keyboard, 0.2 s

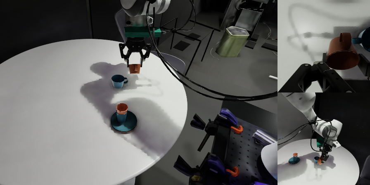R 22 431 650, 4 98 -21, -98 0 -17, 58. Camera 519, 7 68 73, 100 -10 0

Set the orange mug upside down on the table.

> d12 f7 w7 k6 e6 x9
